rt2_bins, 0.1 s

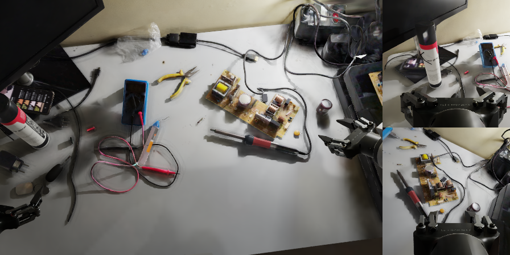R 355 -372 139, 57 24 -79, 52 -84 12, 56. L 302 351 173, 79 -19 -59, -27 -96 -4, 102. Camera 88 -4 999, 34 -4 -94, -12 -99 0

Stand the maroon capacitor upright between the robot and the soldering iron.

0 135 125 125 121 135 137 114 128 128 128 128 128 128 0
